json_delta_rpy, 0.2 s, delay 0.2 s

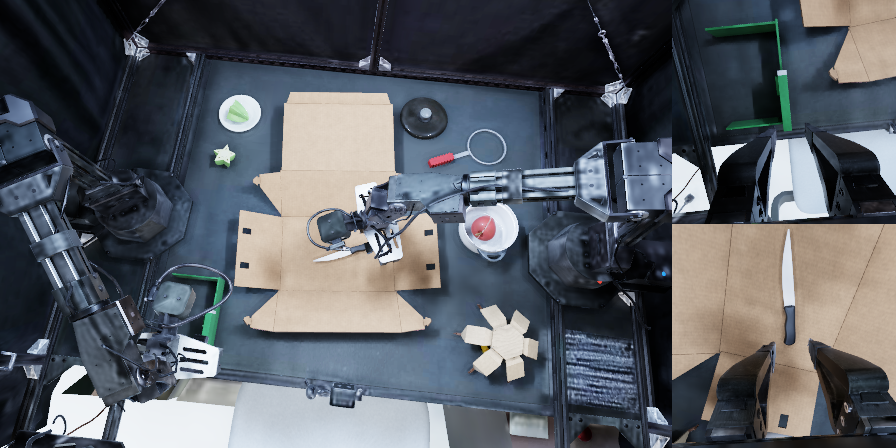R -21 -18 75, -8 16 -98, 93 38 -1, 31. L -254 269 131, 26 -2 -97, -4 -100 1, 29. Camera -243 30 897, 29 2 -96, 10 -99 1

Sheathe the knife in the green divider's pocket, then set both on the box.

{"right": {"grip": 0.47}, "left": {"rotation": {"roll": 0.0, "pitch": 0.2, "yaw": 0.1}, "grip": 0.46}}
